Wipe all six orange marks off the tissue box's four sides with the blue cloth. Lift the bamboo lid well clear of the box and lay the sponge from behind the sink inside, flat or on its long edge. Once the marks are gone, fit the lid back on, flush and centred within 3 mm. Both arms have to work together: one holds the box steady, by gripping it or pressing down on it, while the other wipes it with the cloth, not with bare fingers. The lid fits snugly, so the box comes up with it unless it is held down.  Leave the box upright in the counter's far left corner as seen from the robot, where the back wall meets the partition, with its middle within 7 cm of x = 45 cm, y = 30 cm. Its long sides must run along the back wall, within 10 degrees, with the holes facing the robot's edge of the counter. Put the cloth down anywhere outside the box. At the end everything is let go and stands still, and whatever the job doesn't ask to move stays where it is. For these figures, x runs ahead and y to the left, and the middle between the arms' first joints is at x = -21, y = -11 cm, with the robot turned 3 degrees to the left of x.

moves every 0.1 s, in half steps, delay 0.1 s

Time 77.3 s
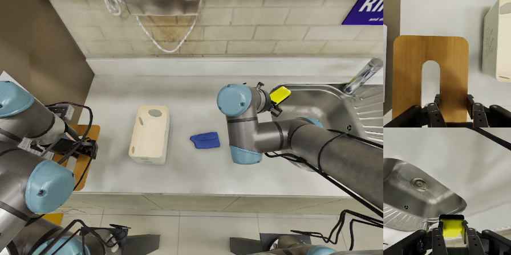C562 R566647355558568545434506575033 L411651306501600500600499500047

R202506539482438520490
R234504528484444519490
R296502516488458514490
R239502491483448514490
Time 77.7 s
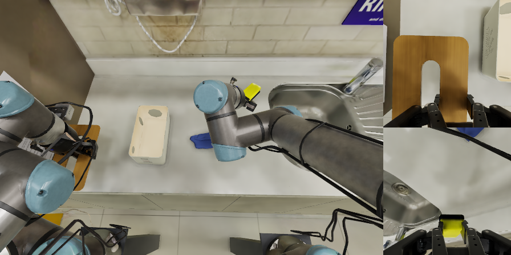C562 R540648359544574551420506560033 L411651306501600500600499500047

R164500453477432516490
R205500453480442514490
R274500456484454512490
R241496421481448511490
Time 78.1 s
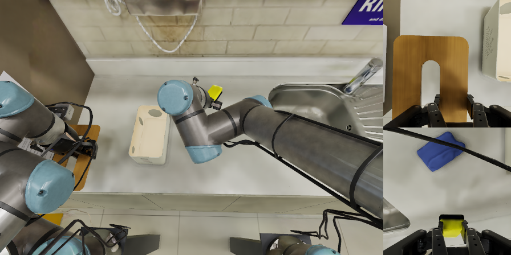C562 R507648357527580554408504540033 L411651306501600500600499500047

R307498435485462510490
R255494396481450511490
R312496414486462508490
R299494392483458507490
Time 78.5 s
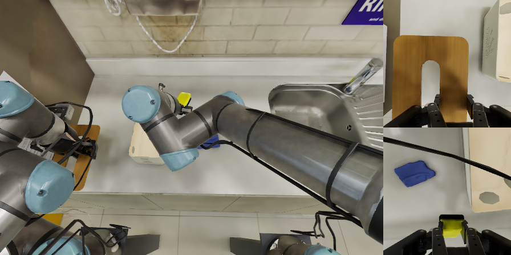C562 R481648348514584552402502522033 L411651306501600500600499500047

R332494401485464506490
R375496424489474505490
R420496449492484503490
R456498472497490502490
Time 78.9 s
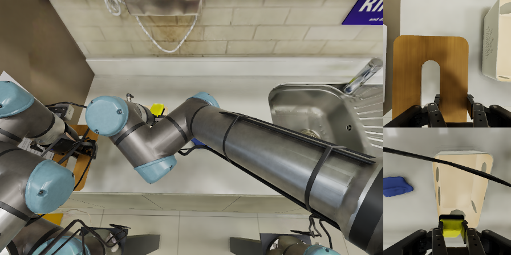C562 R460647337504588548400501507033 L411651306501600500600499500047

R476500487
R488500494
R493500497
R496500501
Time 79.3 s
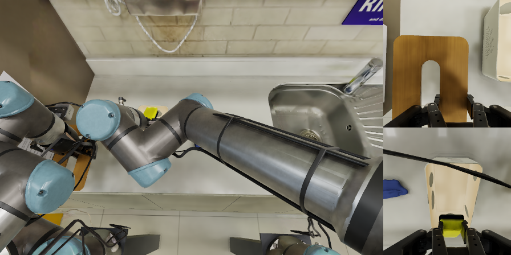C562 R456647334502588547400500504033 L411651306501600500600499500047

hold
hold
hold
hold
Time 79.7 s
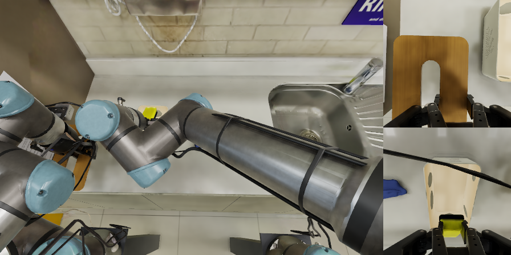C562 R456647334502588547400500504033 L411651306501600500600499500047

hold
R503512500
R502524499
R502534499
R500544497
R500550497499502498490
R500552497
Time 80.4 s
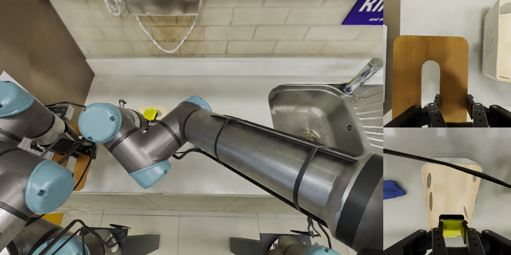C562 R456650335501588547400500504033 L411651306501600500600499500047

R500552497
R500552497
R500552497
R500552497
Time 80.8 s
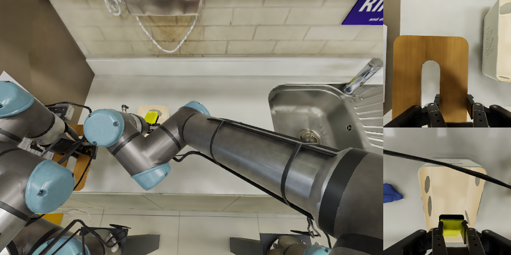C562 R456656335502588547400500504033 L411651306501600500600499500047

R500552497
R502552496
R502552496
R502552496
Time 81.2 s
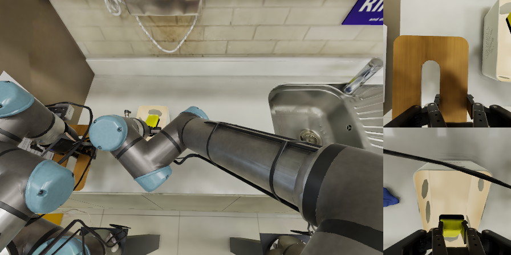C562 R455662335502588547400500504033 L411651306501600500600499500047

R502552496
R500552497
R500546497
R500542497
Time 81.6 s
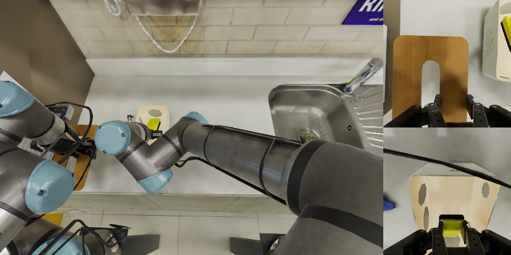C562 R456668335502588547400500504033 L411651306501600500600499500047

R500536497
R502534496
R502524496500500500518
R502518496500500500517
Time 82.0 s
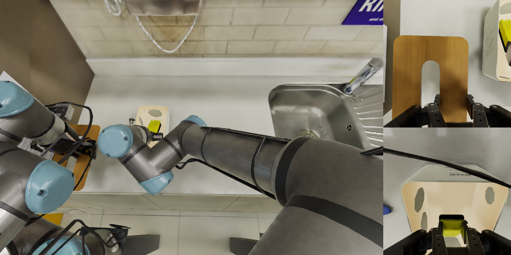C562 R455672335502588547400500504033 L411651306501600500600499500047

R502510496500500500517
R500506497500500500518
R500504497500500500517
R500504497
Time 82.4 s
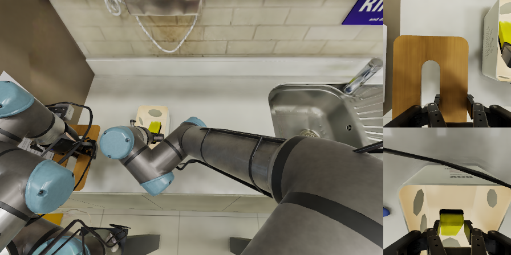C562 R455674335502588547400500504048 L411651306501600500600499500047

R500504497
hold
hold
hold
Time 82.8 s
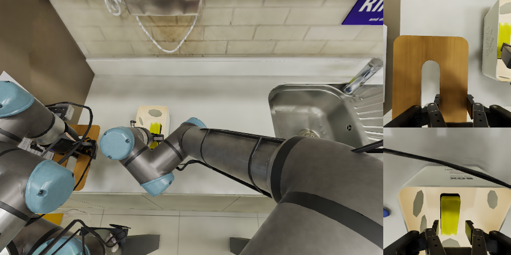C562 R456674334502588547400500504050 L411651306501600500600499500047

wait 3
R502486499
R500476497
R501464494
R498454494
R498448494
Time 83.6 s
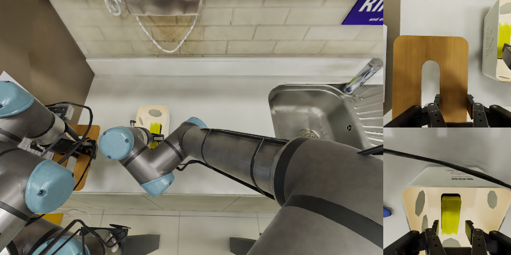C562 R456673334502588547400500504050 L411651306501600500600499500047

R498446494
R498444494
R498446494
R498446494
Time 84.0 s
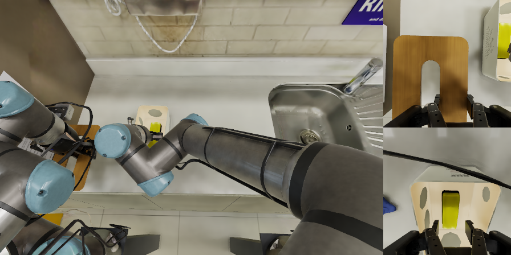C562 R456667333502588547400500504050 L411651306501600500600499500047

R498446494
R497454495
R498462497
R499472498
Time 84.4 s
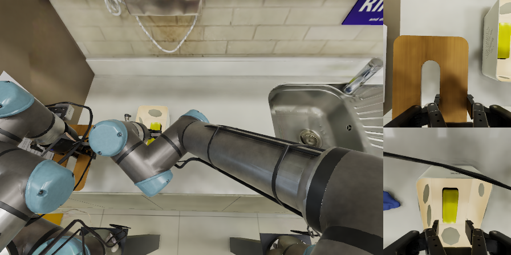C562 R456662332502588547400500504050 L411651306501600500600499500047

R497482500
R498488501
R498492501
R498492501
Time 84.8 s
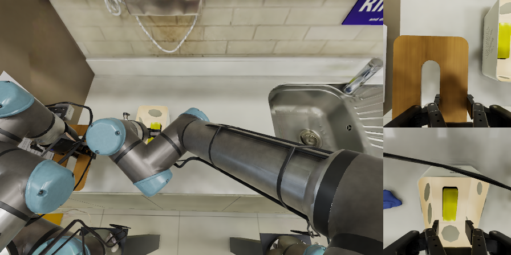C562 R456660332502588547400500504050 L411651306501600500600499500047

R498494501
R498496501
hold
hold
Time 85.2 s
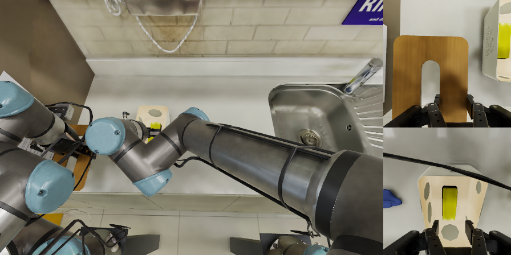C562 R456659332502588547400500504050 L411651306501600500600499500047

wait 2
R521494505
R576478515497502500500
R653458522
R734446519
R705454513
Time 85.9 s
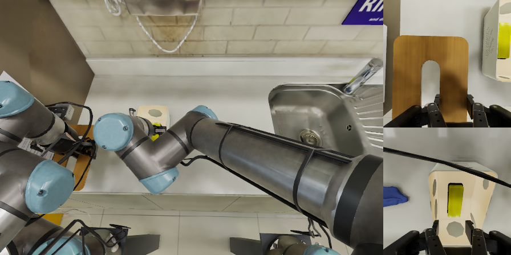C562 R463656333502588547400500505050 L411651306501600500600499500047

R742456496
R756466471
R706478470
R707488454
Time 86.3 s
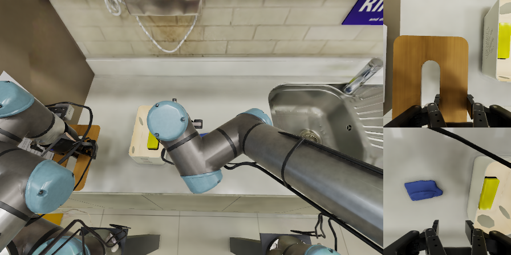C562 R492650334503589546400500505050 L411651306501600500600499500047

R683498447
R650504448502498499500
R606506460
R564506472
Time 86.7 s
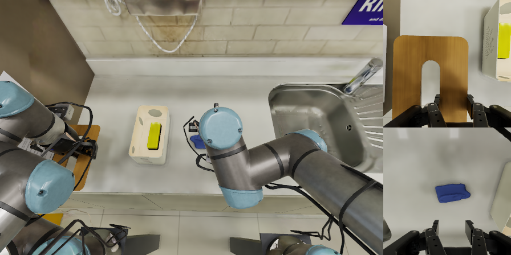C562 R514648329503589546400500505050 L411651306501600500600499500047

R533506484
R516504491
R509504496
R505504497
